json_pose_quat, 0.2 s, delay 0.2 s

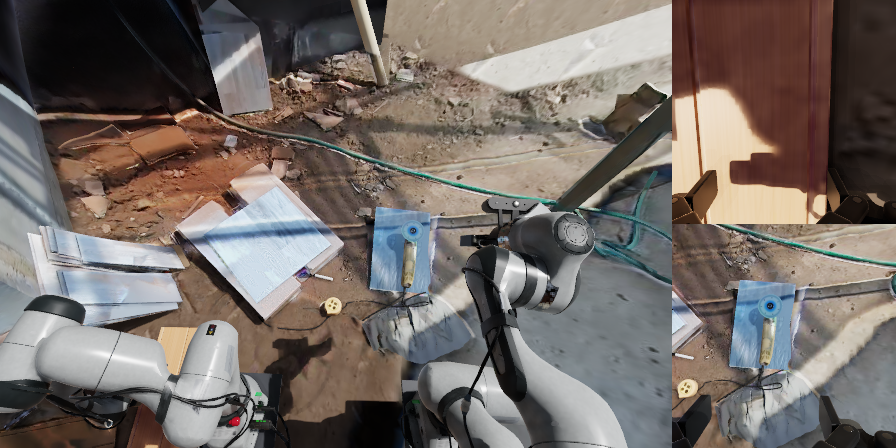R 350 -358 638, 48 1 -88, -1 -100 -1, 89. L 67 657 11, 1 -20 -98, -4 98 -20, 90. Camera -132 26 1418, 56 0 -83, 4 -100 2
{"right": {"position": [0.350, -0.358, 0.638], "rotation": [0.005, -0.969, 0.004, -0.245], "gripper": 0.089}, "left": {"position": [0.067, 0.657, 0.011], "rotation": [0.002, -0.019, 0.995, -0.101], "gripper": 0.090}}

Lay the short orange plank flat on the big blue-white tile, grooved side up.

{"left": {"position": [0.060, 0.624, 0.003], "rotation": [0.001, -0.008, 0.995, -0.104]}}
